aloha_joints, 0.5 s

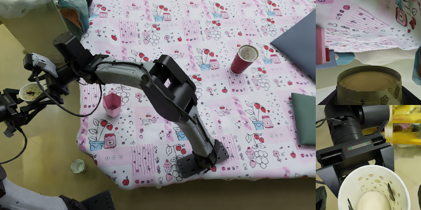R joints 37 128 98 5 -54 -15, 386 224 643, -6 97 -25, 99 3 -11, 97. L joints 25 114 83 -65 63 -84, 383 243 594, 33 -83 -45, 93 38 -1, 58. Camera 5 19 1161, 35 -23 -91, -39 -92 8
[0.437, 1.992, 1.454, -1.142, 1.096, -1.459, 0.59, 0.638, 2.234, 1.705, 0.081, -0.945, -0.263, 0.98]

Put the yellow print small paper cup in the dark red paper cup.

[0.437, 1.992, 1.454, -1.142, 1.096, -1.459, 0.58, 0.652, 2.243, 1.712, 0.088, -0.911, -0.252, 0.98]
